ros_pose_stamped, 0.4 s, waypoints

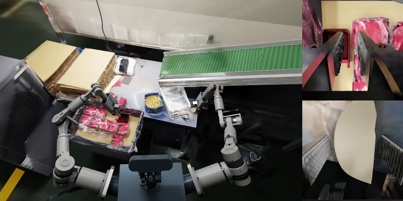R 607 -402 15, 0 17 -99, 100 -1 0, 59. L 492 231 181, -10 -33 -94, -97 26 1, 16. Camera -156 -6 1311, 56 -1 -83, -3 -100 -1
right_pose: {position: {x: 0.6071, y: -0.4018, z: 0.0146}, orientation: {x: -0.709, y: -0.701, z: -0.058, w: 0.061}}
right_gripper: {position: 0.0590}
left_pose: {position: {x: 0.4921, y: 0.2307, z: 0.1813}, orientation: {x: 0.600, y: -0.780, z: 0.104, w: 0.141}}
left_gripper: {position: 0.0162}

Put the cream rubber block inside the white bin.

right_pose: {position: {x: 0.6084, y: -0.4004, z: 0.0159}, orientation: {x: -0.708, y: -0.701, z: -0.060, w: 0.059}}
right_gripper: {position: 0.0504}
left_pose: {position: {x: 0.4921, y: 0.2307, z: 0.1814}, orientation: {x: 0.600, y: -0.780, z: 0.104, w: 0.141}}
left_gripper: {position: 0.0178}
